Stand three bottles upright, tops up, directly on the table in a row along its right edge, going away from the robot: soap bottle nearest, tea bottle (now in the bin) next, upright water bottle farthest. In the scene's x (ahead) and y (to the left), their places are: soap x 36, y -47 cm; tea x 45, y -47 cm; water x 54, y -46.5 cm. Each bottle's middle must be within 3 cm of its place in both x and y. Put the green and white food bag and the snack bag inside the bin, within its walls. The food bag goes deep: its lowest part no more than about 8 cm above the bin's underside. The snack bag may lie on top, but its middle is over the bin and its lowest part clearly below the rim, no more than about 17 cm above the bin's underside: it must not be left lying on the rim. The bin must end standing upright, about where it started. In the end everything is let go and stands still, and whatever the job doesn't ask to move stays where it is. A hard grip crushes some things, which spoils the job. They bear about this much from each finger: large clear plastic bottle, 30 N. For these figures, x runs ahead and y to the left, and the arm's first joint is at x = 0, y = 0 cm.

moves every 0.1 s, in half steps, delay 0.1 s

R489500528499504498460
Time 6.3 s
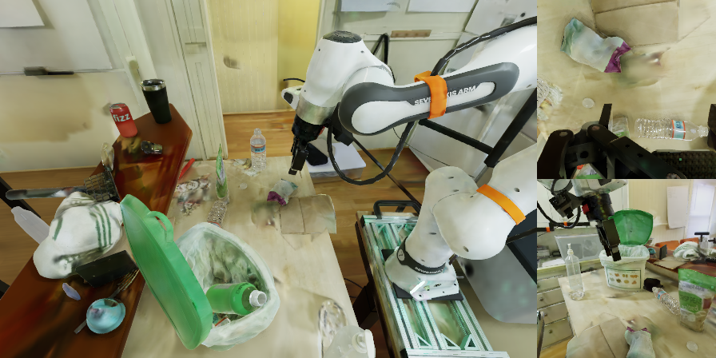C543 R517615390481598510488508401089e644538347

R479500557498508496460
R470498584497510495461
R471500577498508496472
R467500583499508494483
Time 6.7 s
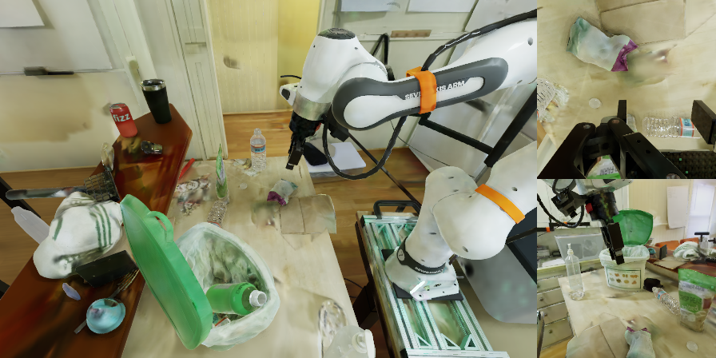C543 R515615395482598509484506401059e641537348

R465500587499508494493
R460496596499510494500
R467496579497506495500
R468498580496506493500
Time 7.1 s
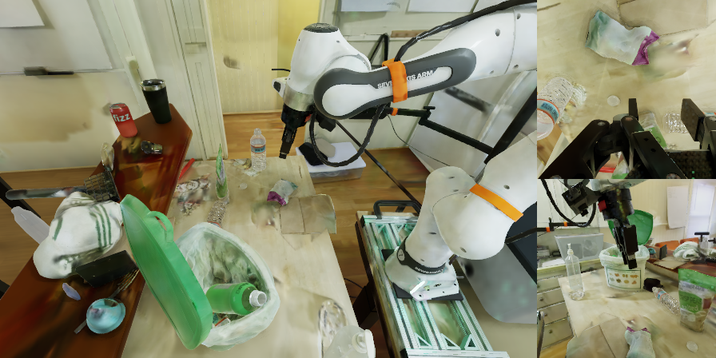C543 R511615407484598510479507402047e631535351

R467498581495508494500
R466496588494510492500
R473498571494508492500
R469498573494508492500
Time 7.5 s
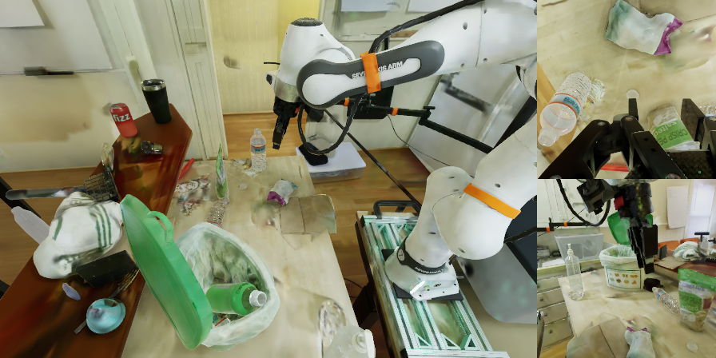C543 R507615418486598510474506404047e622534354

R467498577492510493500
R465494587491512491500
R473496571492510493500
R470498575491512491500
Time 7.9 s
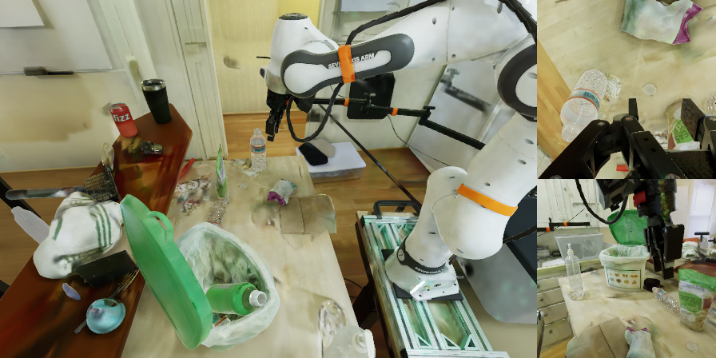C543 R503615429489599509468505405047e611534358

R467500577491514491500
R462498586490516489500
R468498571491512491500
R464502576491512491500
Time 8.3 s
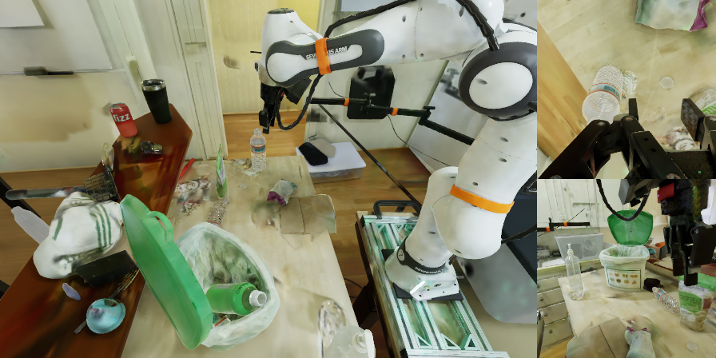C543 R500615440493600507461504408047e600537362

R462502581491512491500
R461502588491514491500
R467502574492512493500
R468508567493510495500
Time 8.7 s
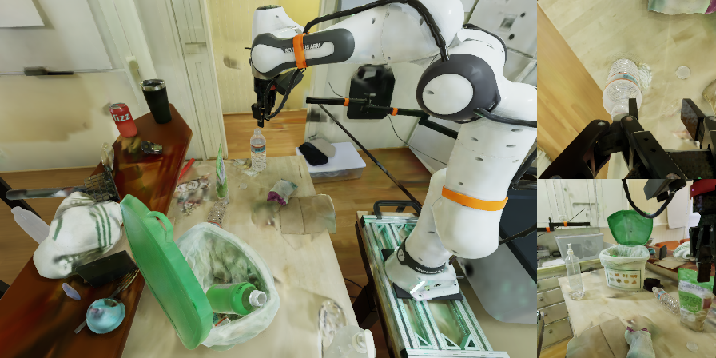C543 R495615451497600504454502411047e588541367

R469510560493508495500
R473508554493508495500
R477508547494508496500
R480506541494506496500
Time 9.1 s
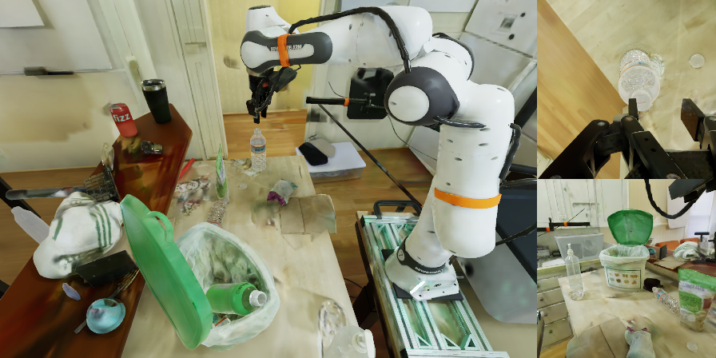C543 R492617459499600503449502414047e580547373

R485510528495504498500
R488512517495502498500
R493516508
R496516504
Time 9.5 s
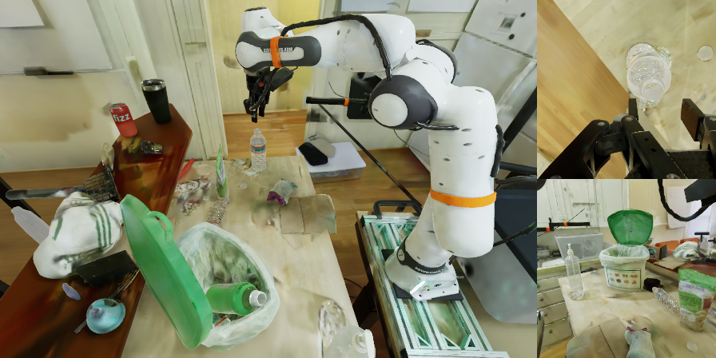C543 R490619463500600502447502415047e575551376

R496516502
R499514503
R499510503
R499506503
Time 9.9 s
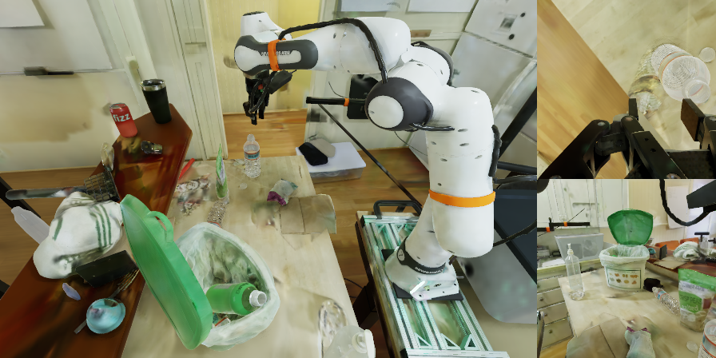C543 R490622464501600501447502415047e574552377

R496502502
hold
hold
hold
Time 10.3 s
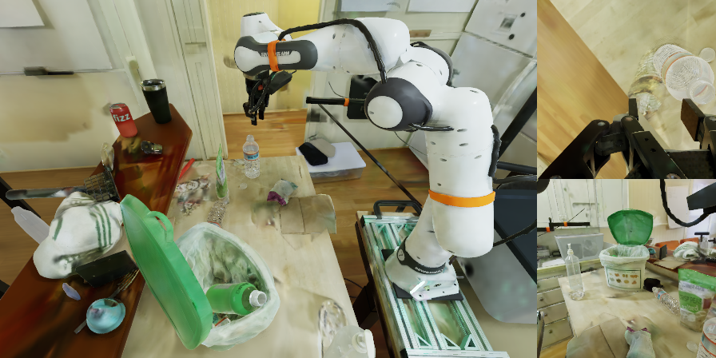C543 R490622463501600501447501415047e574552377

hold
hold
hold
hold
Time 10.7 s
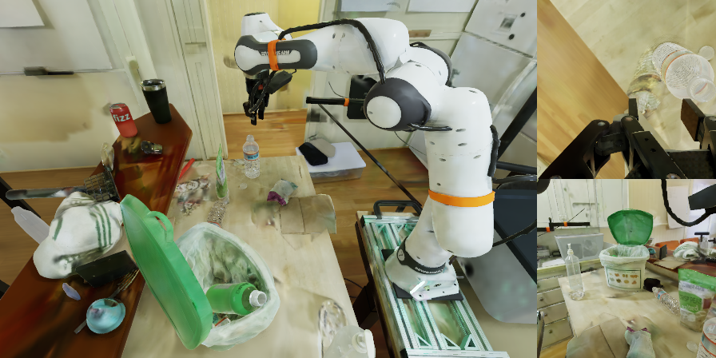C543 R489622464500600500447500415047e574552378

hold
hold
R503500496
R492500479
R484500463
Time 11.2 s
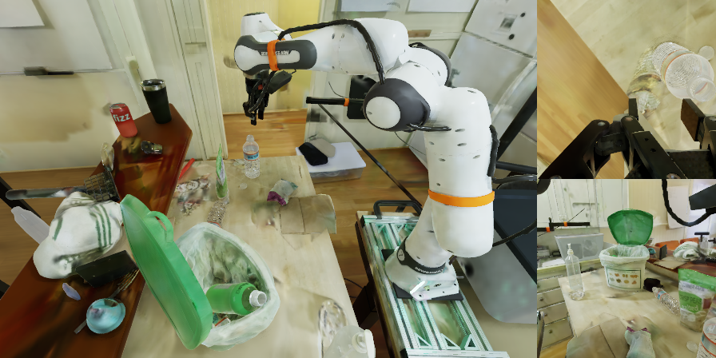C543 R489622464500600500447500415047e573552378

R483500461
R480500454
R484500454
R488498457
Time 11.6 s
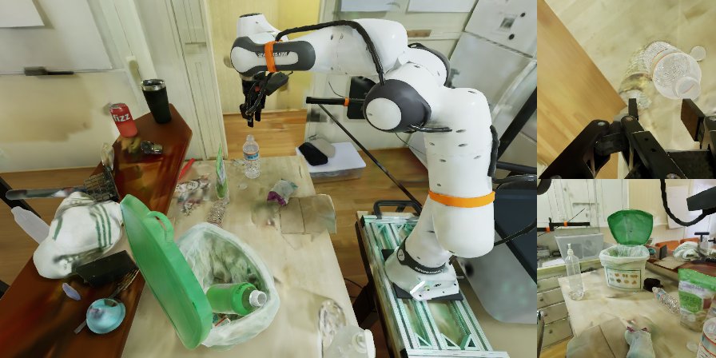C543 R486622460500600500449500414047e573552377

R493498459500506500500
R497498463500506500500
R501498466500506500500
R504498467500506500500
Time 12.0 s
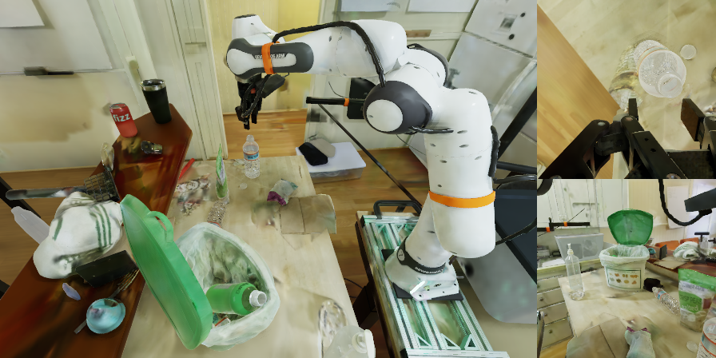C543 R483622456500600500449500414047e572552375

R504498467500506500500
R505498464500506500500
R506498468
R511498472
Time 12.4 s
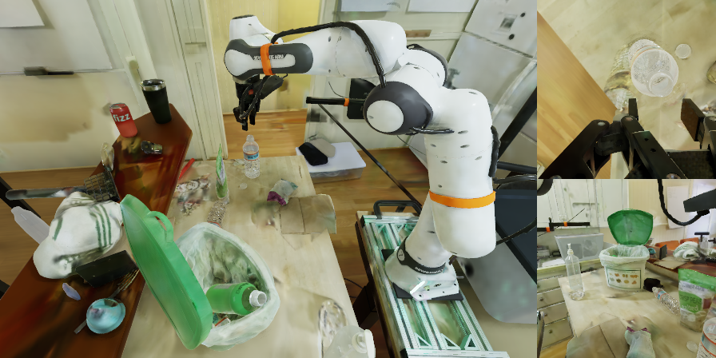C543 R481622454500600499449499414047e572552375

R514498478
R514498479
R515498481
R515498481
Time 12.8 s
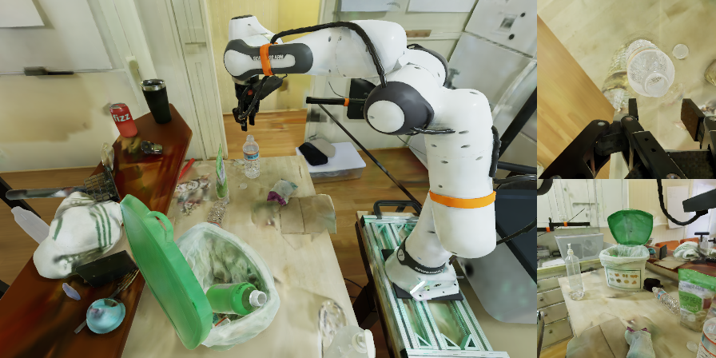C543 R481622453500600499449499414047e572552374

R514500482
R513504489
R509510496
R504512503
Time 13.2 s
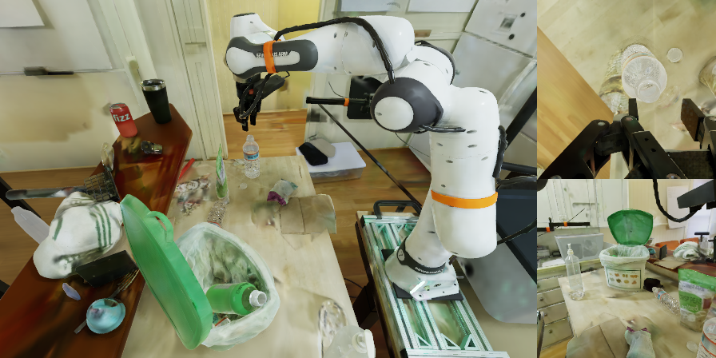C543 R483621451500600498447498415047e574550373

R499510507
R497506508
R496502506
R496498506
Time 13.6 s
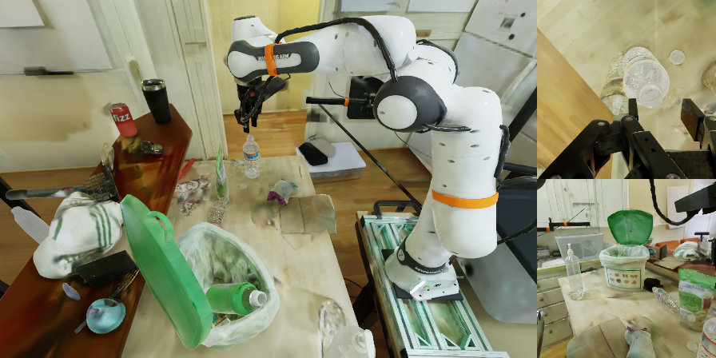C543 R483622451500600499447499415047e575549373

R496498504
R497498504
R497498504
R497498504
R497498504
R497498504
R497498504
R497500504
R497500504
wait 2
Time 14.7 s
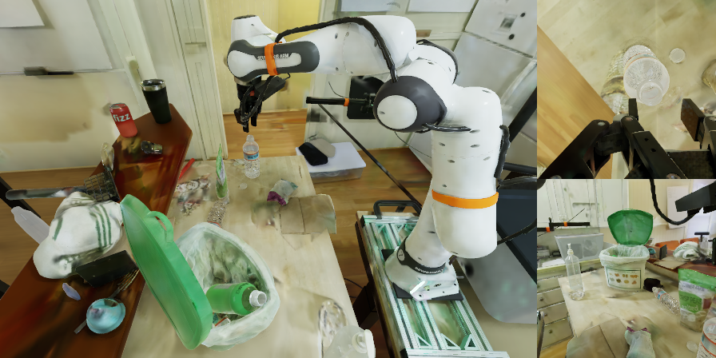C543 R483622451500600500447499415047e575550373

R499504503
hold
hold
hold
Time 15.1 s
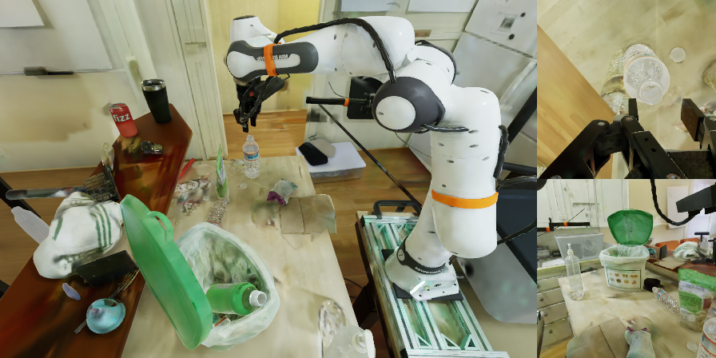C543 R482622451500600500447500415047e574550373

hold
R504498498
R504498498
R503498496
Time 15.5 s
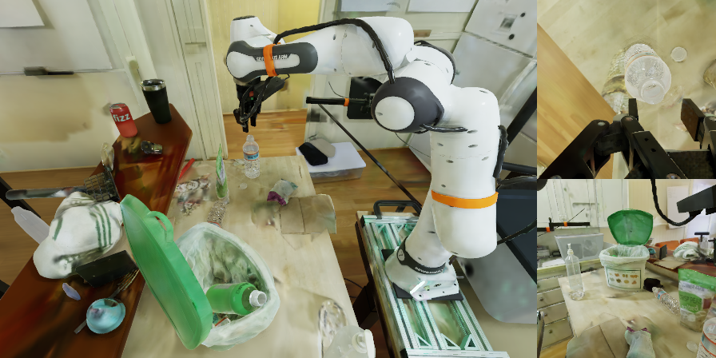C543 R482622452500600500447500415047e574550373

R503498496
R503518496
R504534498
R502538499
R502544499
R499544498
R497540499
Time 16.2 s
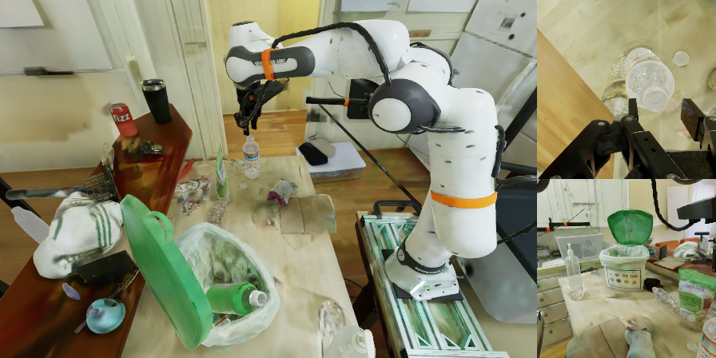C543 R483626451502600499447500415047e573551373

R496534497
R496530497
R496526496
R496522496502498504486
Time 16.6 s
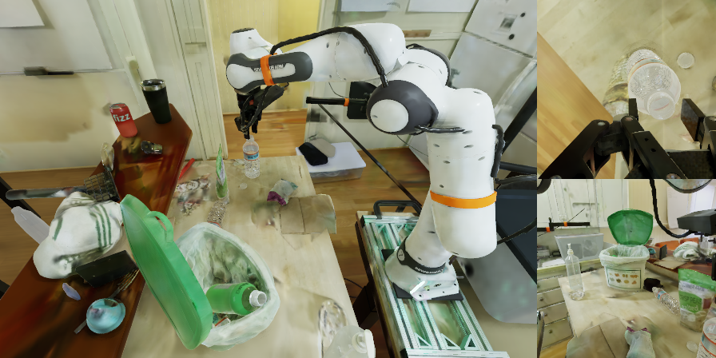C543 R483630452502600499446501416047e572552374

R495520494500498504486
R495522494501498506489
R495524494
R495524494
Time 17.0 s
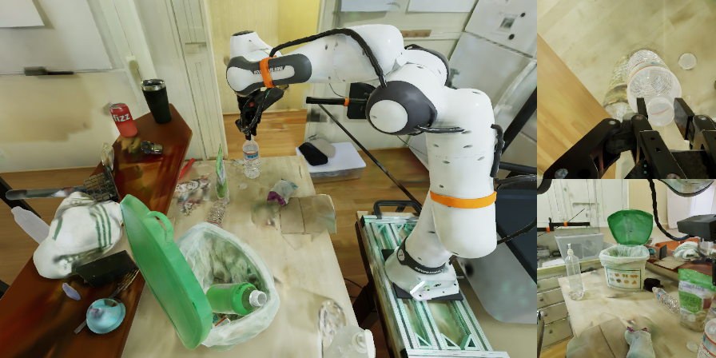C543 R483632452503600499446501416032e572552374

R496518491
R496516491
R497516490
R497516490
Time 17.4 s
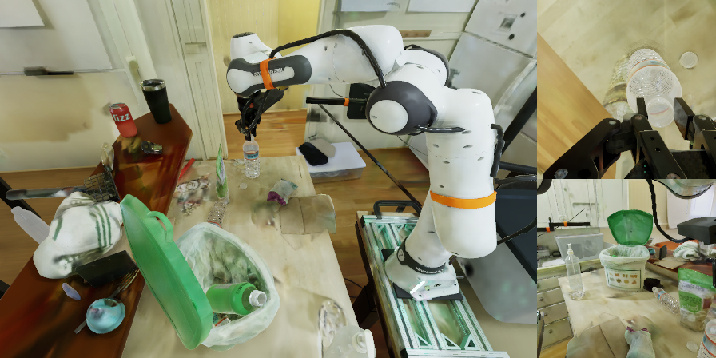C543 R483633453502600500446501416032e572552374

R497516490
R501514488
R503514487
R505514487
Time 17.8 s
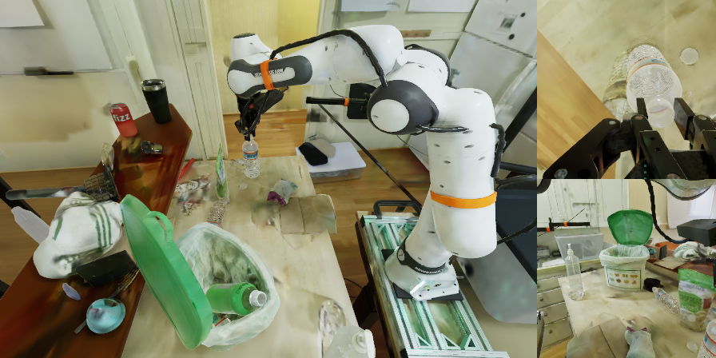C543 R482633453500600501446501416032e573551373

R503512487
R502512490
R501512493
R501512493
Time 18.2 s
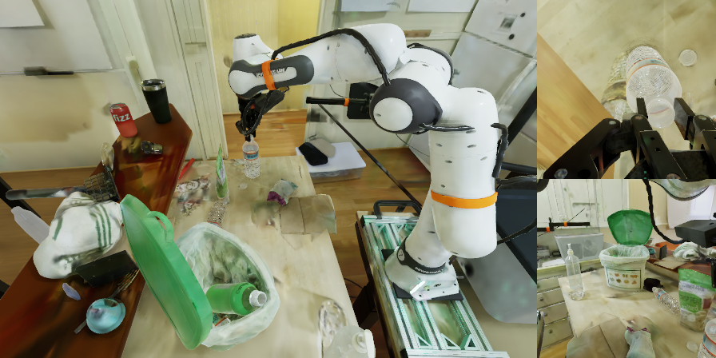C543 R483633452500600501447500415032e573551373

R499512494
R499510494
R499510494
R499510494
R499510494
R499510494
R499510494
R499510494
R499492494
R499472494
R499458494
R500442496
R500444496
R501450497
R501460497
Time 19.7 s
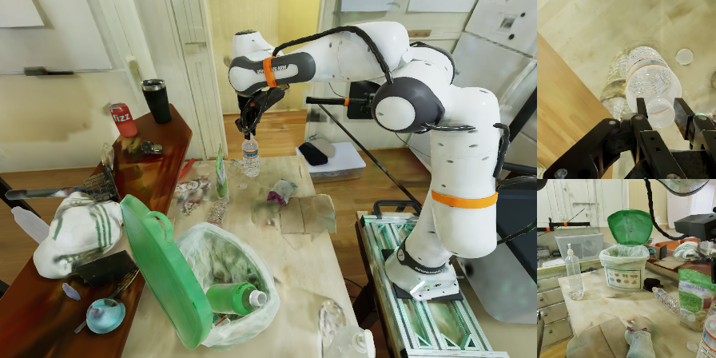C543 R483631452499600500447500415032e574550373

R502468499
R503476501
R502484504
R502494504
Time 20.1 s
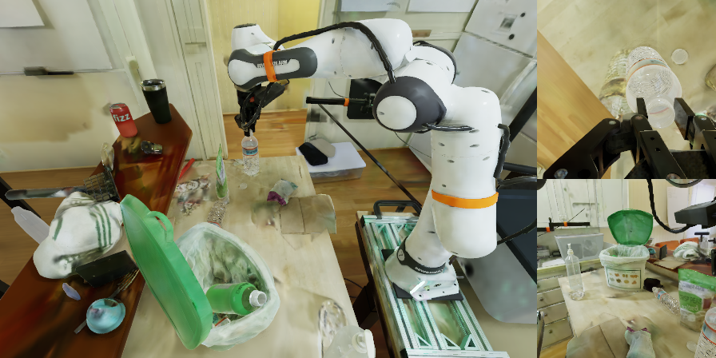C543 R483627451499600500447499415032e574550373

R502500504
R500504504
R499506503
R499506503
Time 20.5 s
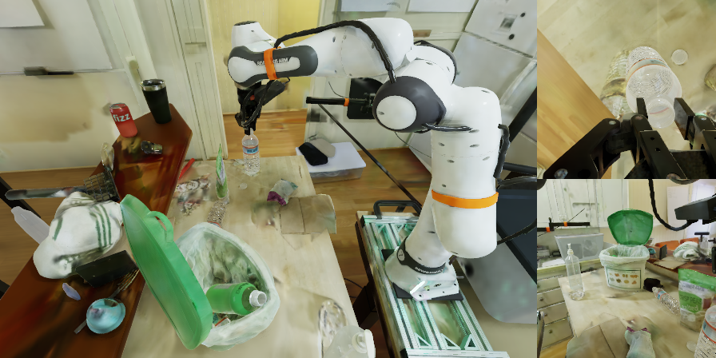C543 R483626451500600499447499415033e575550373

R498506501
R496504502
R496504502
hold
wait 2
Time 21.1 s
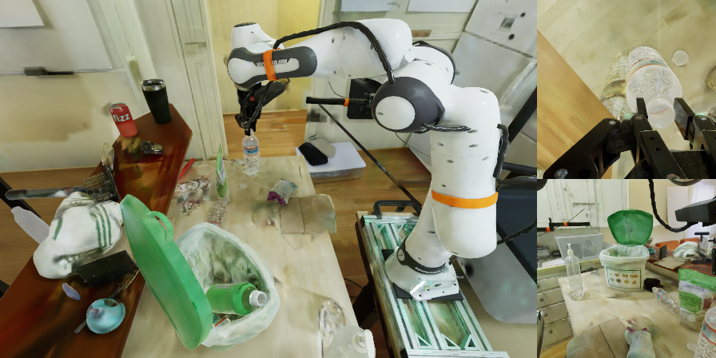C543 R483626451500600499447500415033e574550373

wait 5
R506488526
R513474554
R516468564
R518472576
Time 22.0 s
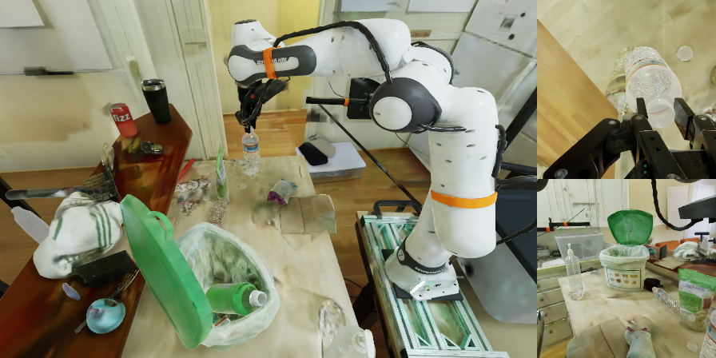C543 R484624455499600500446500416033e574551374

R511480581
R505490564
R502516550
R501534533
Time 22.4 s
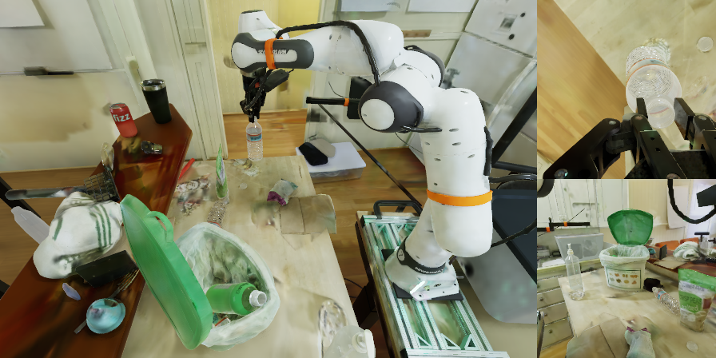C543 R486621466499600500446500416033e572555380

R500534518
R497534508
R496530504
R495526503
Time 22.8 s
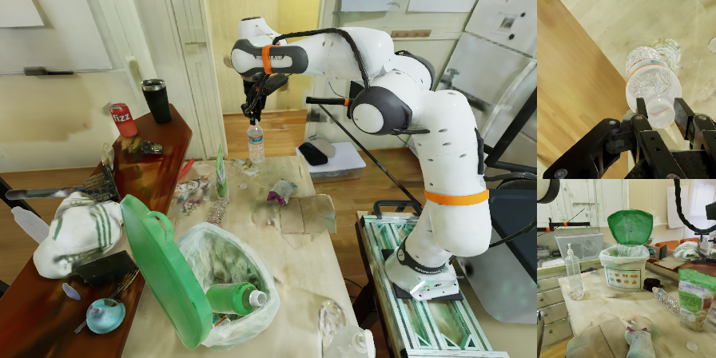C543 R487627469501600499446500416033e570558383

R496524504
R496522502
R498524501
R499520498
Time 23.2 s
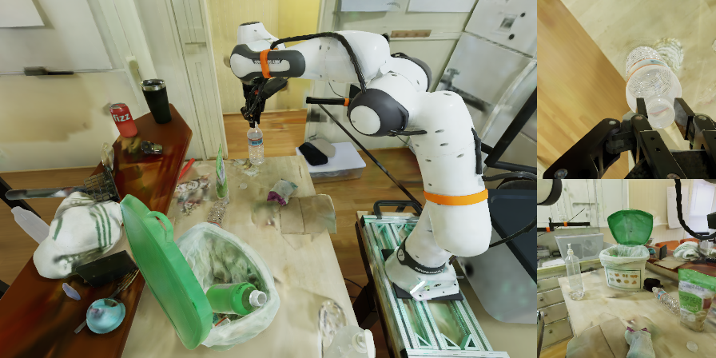C543 R486630470501600499446500416033e569559383

R501522497
R503522496
R502520495
R502514495
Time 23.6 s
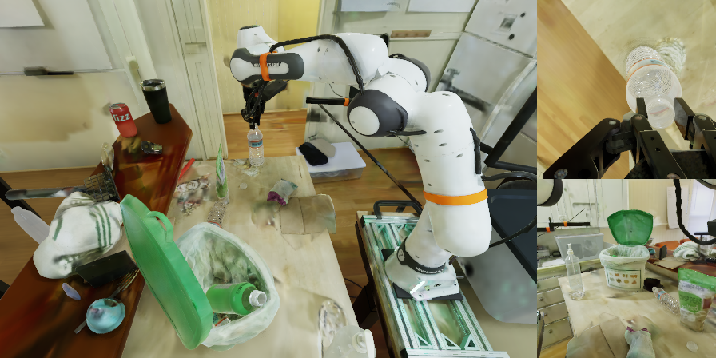C543 R486632471501600500446500416033e568560383

R501510493
R499506494
R499504494
R499504494501498502520
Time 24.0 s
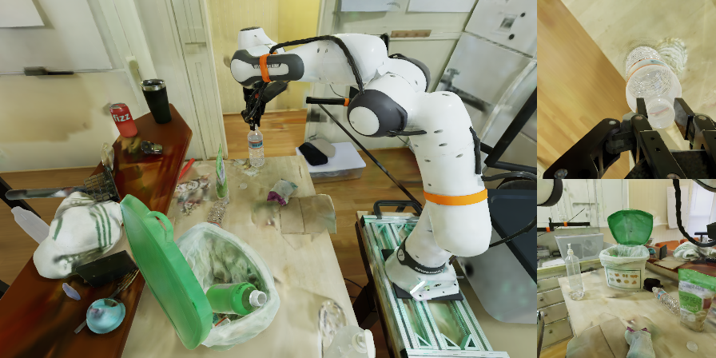C543 R486633471501600500446500416033e568560383

R501504493501498502520
R502502490501498502517
R502498490500500500507
R505494491
